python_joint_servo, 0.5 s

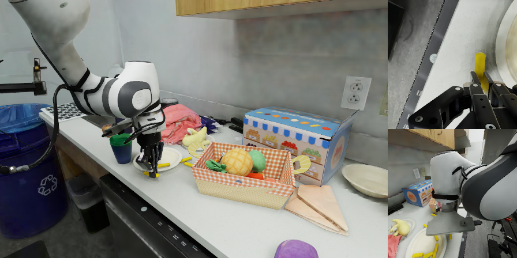R joints 20 19 0 -128 -3 149 86, 511 194 27, 1 0 -100, 89 45 1, 11. Camera 189 -360 432, 62 68 -38, 73 -68 -3
arm.servo_j([0.356, 0.336, 0.006, -2.239, -0.044, 2.597, 1.505])
arm.gripper.move(0.011)

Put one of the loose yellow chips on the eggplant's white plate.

arm.servo_j([0.356, 0.252, 0.008, -2.254, -0.037, 2.516, 1.500])
arm.gripper.move(0.000)
